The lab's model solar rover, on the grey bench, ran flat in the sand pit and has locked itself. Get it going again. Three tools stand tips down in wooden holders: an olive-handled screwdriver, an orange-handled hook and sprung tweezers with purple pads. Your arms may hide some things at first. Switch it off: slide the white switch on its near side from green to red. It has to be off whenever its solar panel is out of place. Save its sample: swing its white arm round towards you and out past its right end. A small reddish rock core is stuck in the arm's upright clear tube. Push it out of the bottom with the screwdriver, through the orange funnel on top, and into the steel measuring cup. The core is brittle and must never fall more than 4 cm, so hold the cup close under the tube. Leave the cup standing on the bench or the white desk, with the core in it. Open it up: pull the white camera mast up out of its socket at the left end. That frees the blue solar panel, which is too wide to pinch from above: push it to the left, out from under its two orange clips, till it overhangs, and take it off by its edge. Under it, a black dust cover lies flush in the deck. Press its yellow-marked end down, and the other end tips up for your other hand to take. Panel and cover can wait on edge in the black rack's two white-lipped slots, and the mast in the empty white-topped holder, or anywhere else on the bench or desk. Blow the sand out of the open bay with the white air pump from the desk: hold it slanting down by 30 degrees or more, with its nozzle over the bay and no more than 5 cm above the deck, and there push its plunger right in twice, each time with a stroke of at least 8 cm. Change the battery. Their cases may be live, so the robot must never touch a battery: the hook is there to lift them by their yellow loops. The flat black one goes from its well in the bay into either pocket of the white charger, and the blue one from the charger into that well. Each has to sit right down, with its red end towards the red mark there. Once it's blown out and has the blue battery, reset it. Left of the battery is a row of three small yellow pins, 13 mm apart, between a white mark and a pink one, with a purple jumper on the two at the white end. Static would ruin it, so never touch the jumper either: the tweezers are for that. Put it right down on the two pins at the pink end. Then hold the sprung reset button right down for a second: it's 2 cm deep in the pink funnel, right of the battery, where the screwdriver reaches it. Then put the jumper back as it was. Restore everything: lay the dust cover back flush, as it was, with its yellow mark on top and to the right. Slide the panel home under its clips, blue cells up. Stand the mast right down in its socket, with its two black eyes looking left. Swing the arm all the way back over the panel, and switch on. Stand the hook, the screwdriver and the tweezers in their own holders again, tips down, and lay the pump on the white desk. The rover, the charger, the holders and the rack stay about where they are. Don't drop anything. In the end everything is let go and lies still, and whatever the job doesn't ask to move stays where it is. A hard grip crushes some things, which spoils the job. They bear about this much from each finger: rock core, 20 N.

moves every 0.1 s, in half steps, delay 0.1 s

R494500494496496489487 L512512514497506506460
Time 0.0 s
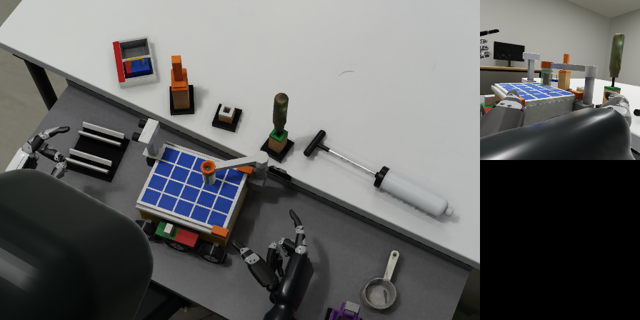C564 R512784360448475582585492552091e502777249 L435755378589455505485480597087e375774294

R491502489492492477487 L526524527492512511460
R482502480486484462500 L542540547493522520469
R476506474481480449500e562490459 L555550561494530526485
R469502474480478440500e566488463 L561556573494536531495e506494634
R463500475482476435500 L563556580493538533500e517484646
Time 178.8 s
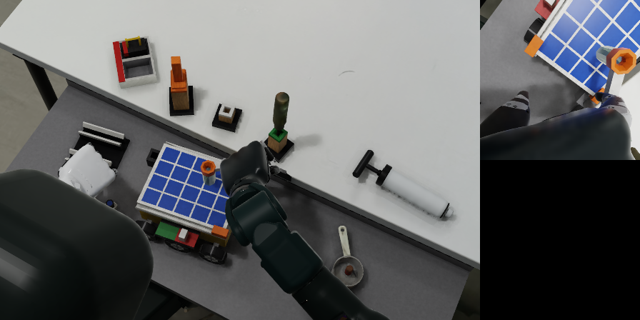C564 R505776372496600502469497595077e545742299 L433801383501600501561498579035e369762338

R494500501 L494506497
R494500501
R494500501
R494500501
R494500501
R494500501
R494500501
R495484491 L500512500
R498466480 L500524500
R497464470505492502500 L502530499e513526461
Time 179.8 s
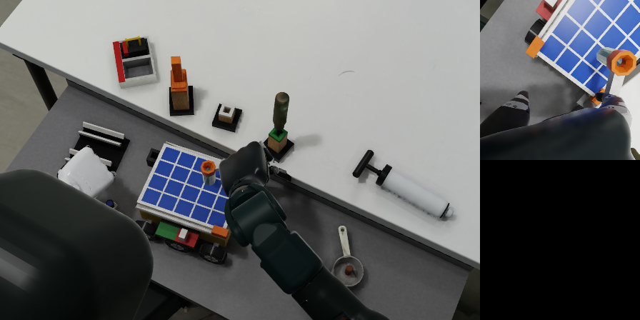C564 R503775370496600501468498595077e545743297 L432804383500600501561499579035e369763336

R499468466512486500500 L503532496e517534452
R482512443514476497500 L503532494
R461552421515466494500 L500530496
R450588406507466496500 L502516499e515522466
R449598409501472497500 L502506499e521524463
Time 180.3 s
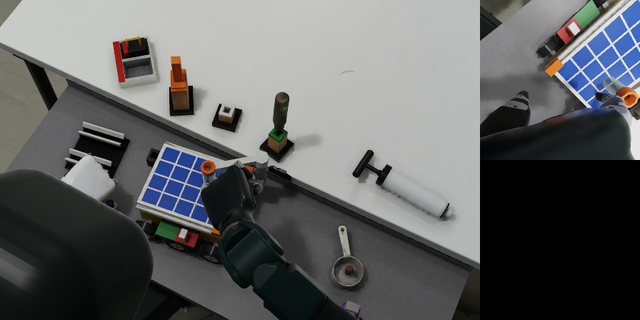C564 R493779356496599515445486582077e548748287 L432811383499600501562500579035e371767329

R467586436495486498500 L506502494
R480570461493494499500
R493536483 Le513512482
R501514493 Le512510484
hold
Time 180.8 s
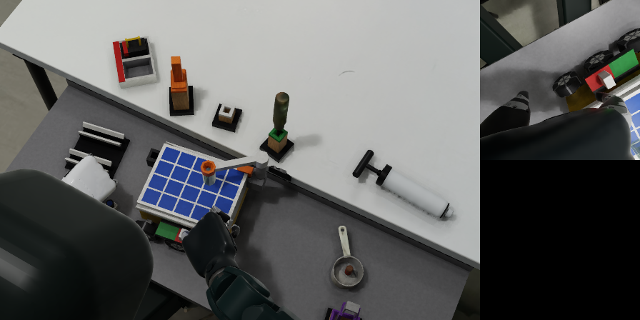C564 R489790349496599511441488580077e547754279 L432811382500600500561500579035e373770325

hold
hold
hold
hold
hold
hold
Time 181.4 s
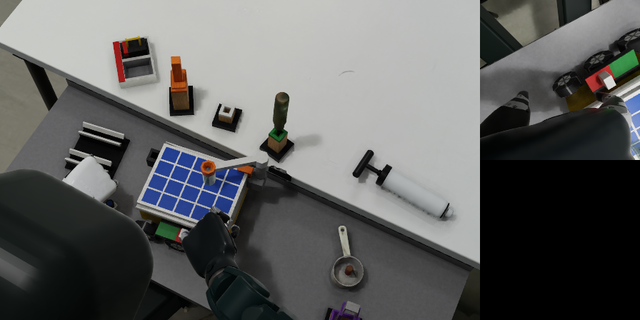C564 R490790349496599512441488580077e547754279 L432811382500600500561500579035e374770324

hold
L500500500501500502462
L500500500500500500462
L502500499500500500490
L498500501500500500490
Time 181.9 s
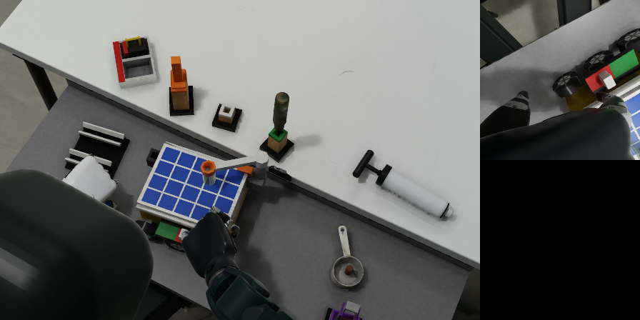C564 R490790349496599512441488579077e547754279 L432811382499600500561500580014e373770325

L500500500500500500490
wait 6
L501478502
L502458503
L514442508500514488490
L524436514497524479490e475480525
L528426526496532468490e460466536
L539418529491536455490
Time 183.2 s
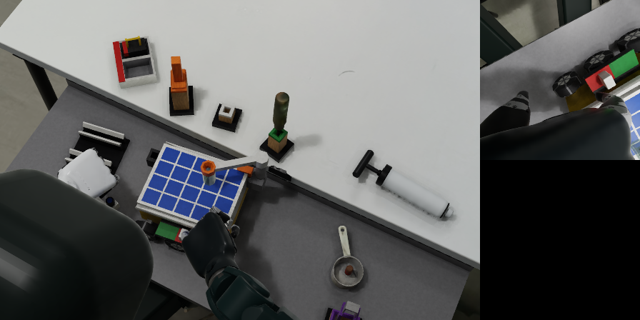C564 R490790349496599512441488579077e547754279 L438800381514599491572496569014e370767329

L534416541486524450490
L531422547478510448490
L534428545471498448490
L533434543466488448490
L533442539465482449490
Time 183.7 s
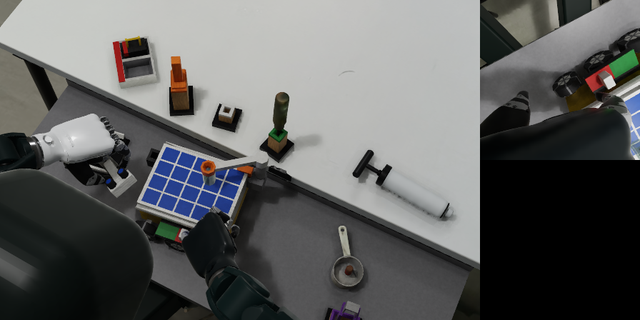C564 R490790349496599512441488579077e547754279 L449780388560572466569475568014e367761337

L535450533463480450490e521508509
L536456528457480451490e526512506
L533460530454478455490
L534462529452478456490
L534464524452480456490
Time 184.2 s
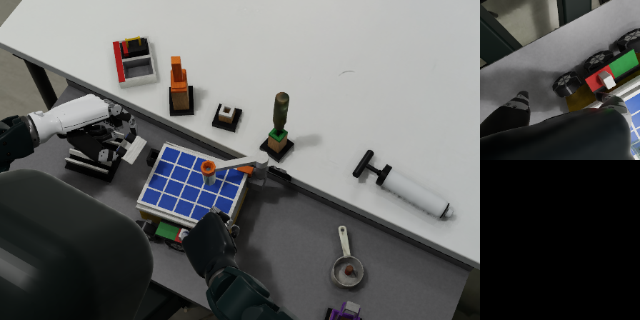C564 R490790349496599512441488579077e547754279 L456770393586529458548481586014e373764338

L532470521453482460490
L531476519454486464490
L523496512469490474490
L514514508482494485490
L507512505491498491490
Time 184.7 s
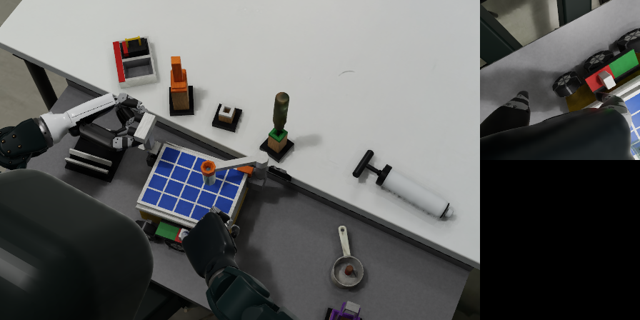C564 R490790349496599512441488579077e547754279 L462768397593492465535500594014e382769336

L502504503
hold
L503494501
L503494501
L503494501
L501496502
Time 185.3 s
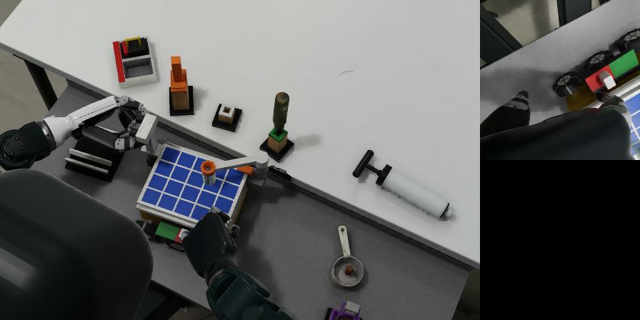C564 R490790349496599512441488579077e547754279 L462768397593491465535501594014e383770335

hold
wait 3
L498506501499500503491
L497514502496500505491
L498518501
L500520500
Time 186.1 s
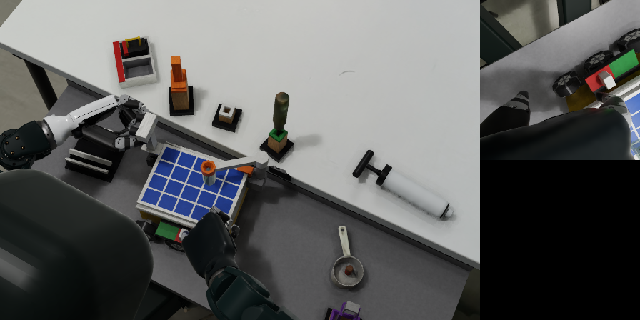C564 R490790349496599512441488579077e547754279 L462769398593491466535501594014e383770336

L502520499
L502518499
L502520499
L501522502
L501520502
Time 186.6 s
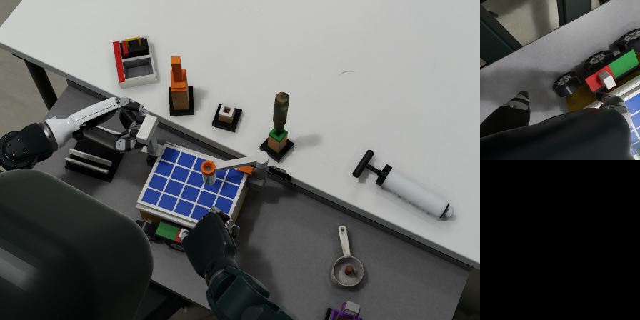C564 R490790349496599512441488579077e547754279 L462772398593491466535502594014e384770335

L502520499
L502518499
L502518499
L502516499
L501516497
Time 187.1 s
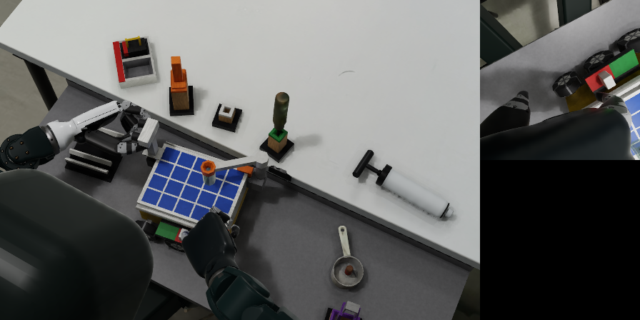C564 R490790349496599512441488579078e547754279 L462775398593491466535502594014e385770335

L501512497
L501508497
L501506497
L501506497
L501506497
L502506499
L502506499
L501506497
L501506497
hold
R498512501 L502502499500500500532
R498526501 L502502499500500500532
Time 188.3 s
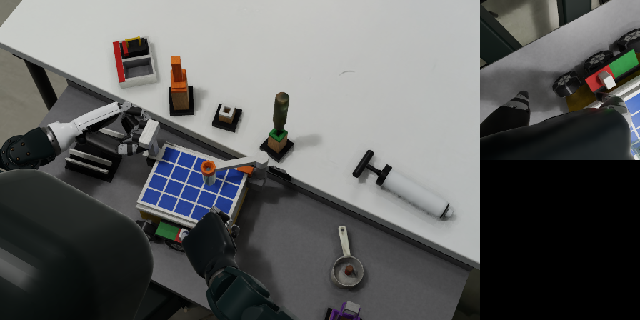C564 R490791349496599513441487580078e546755279 L463777398593491465535502594025e385770335

R494532501 L500502500500500500519
R484530500 L496494505499498498505
R473514506 L476496511
R466504510 L458500514
R466500512 L444502520
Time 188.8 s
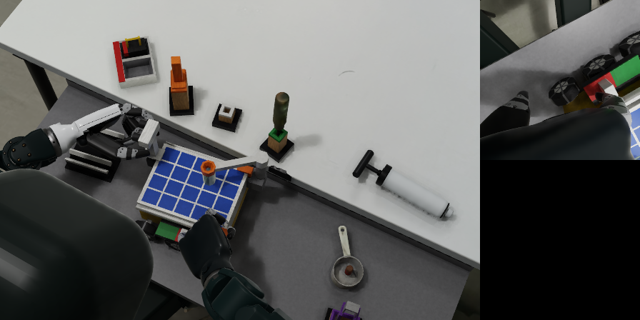C564 R486795351496599512440488579078e543757280 L459777399593490465535503594034e383769335

R466500512 L443502520
R469500510 L445480512
R473500508 L448458506
R482500505 L455454502
R492500502 L463460500
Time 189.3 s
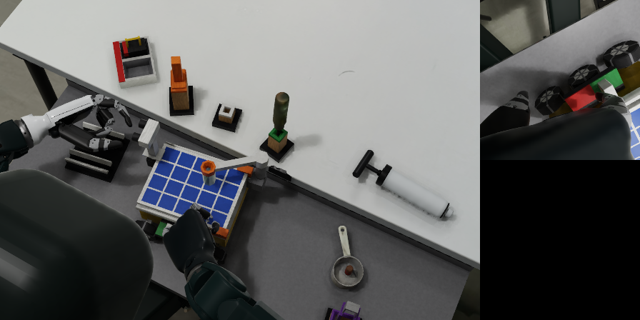C564 R481795352496599512441488580078e539758283 L448771401594491466534503594034e377767336

R494502501 L478478498
R494502501 L488492500
R502484495 L496498497
R509466491 L497498499
R522450481 L497496499
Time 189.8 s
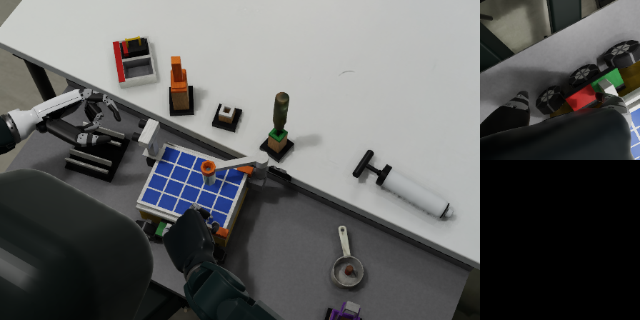C564 R480793351496599512440488579078e540757283 L446770401594491466534503594034e374766336

R536446473 L499496498
R529466482
R528480480
R531486474
R535486472
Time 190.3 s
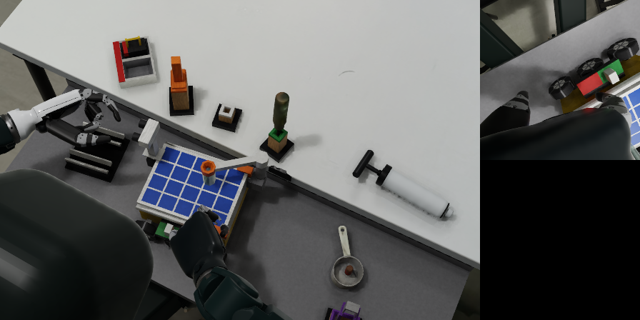C564 R487784346496599513439487579078e546754280 L446769401594491466534503594034e374766336

R530490476
R523494480
R520494482
R516496484
R516496487
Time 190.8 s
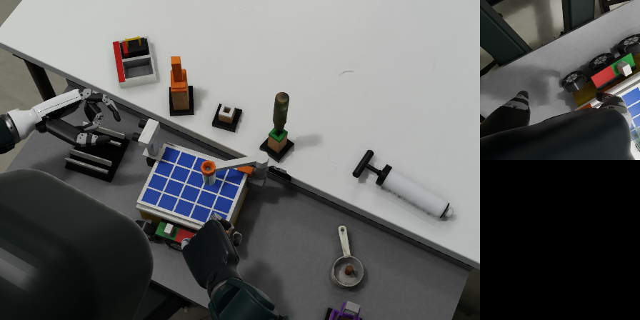C564 R491782342496599513440487579078e551752276 L446769401594491466534503594034e374766336

R514496488
R515496489
R514496488
R511500491
R507502496
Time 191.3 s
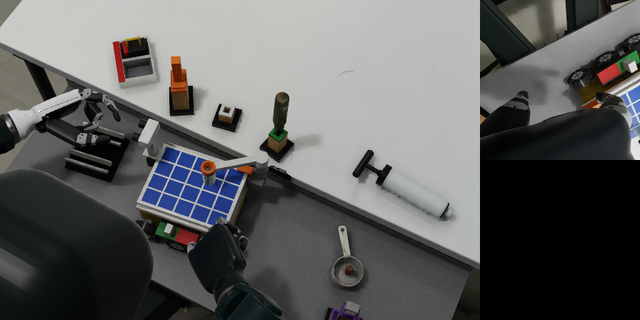C564 R494780340496599513440487579078e553750275 L446769401594491466534503594034e374766336

R503502498
hold
hold
hold
hold
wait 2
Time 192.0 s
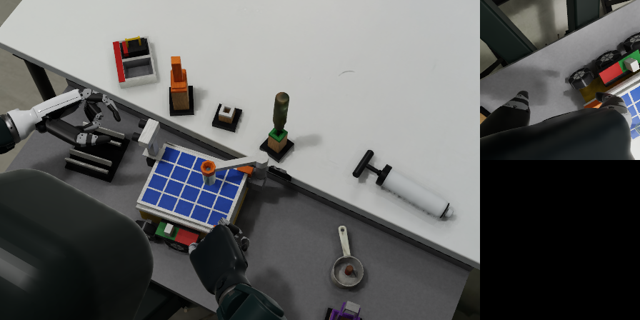C564 R494781340496599512440488579078e553750274 L446769401594491466534503594034e374766336

hold
hold
hold
hold
hold
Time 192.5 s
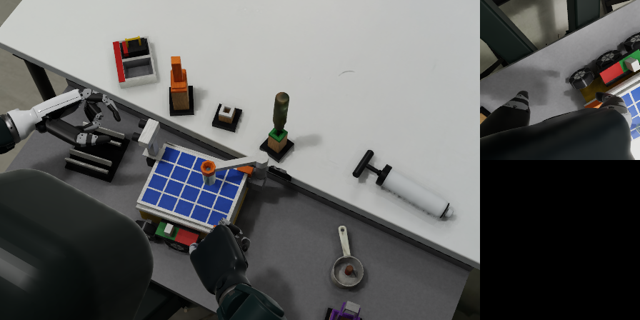C564 R494781340496599512440488579078e553750274 L446769401594491466534503594034e374766336

hold
hold
hold
hold
hold
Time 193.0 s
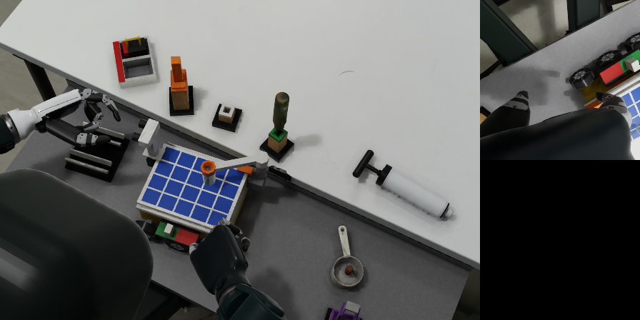C564 R494781340496599512440488579078e553750274 L446769401594491466534503594034e374766336

done
